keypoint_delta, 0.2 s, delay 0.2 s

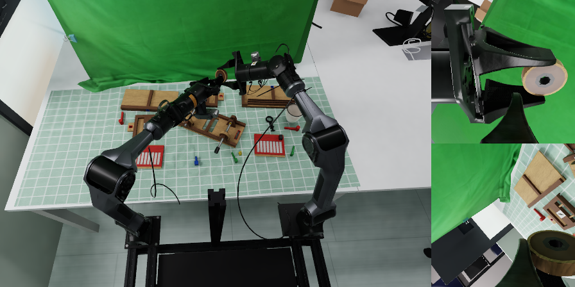R 32 658 636, -75 54 38, 21 74 -64, 47. L -4 647 602, 55 19 81, -75 54 39, 58. Camera 951, 1 88 48, 100 -1 0

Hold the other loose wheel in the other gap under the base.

R500500500509533472491468528 L491500488496504500503500498
